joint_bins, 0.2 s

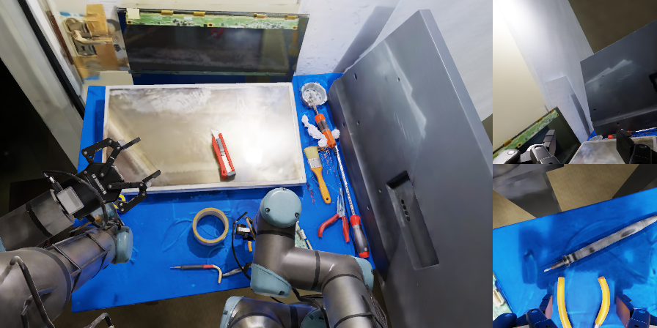R joints 71 -113 157 -134 -90 -2, 246 -165 13, 0 0 -100, 30 95 0, 75. L joints 81 -72 142 -250 -145 -155, 397 72 300, 44 -90 0, -81 -40 -43, 70. Camera 77 6 975, 37 -17 -91, -19 -98 10

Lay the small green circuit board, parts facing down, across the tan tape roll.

120 115 120 149 128 110 167 128 128 128 128 128 128 203
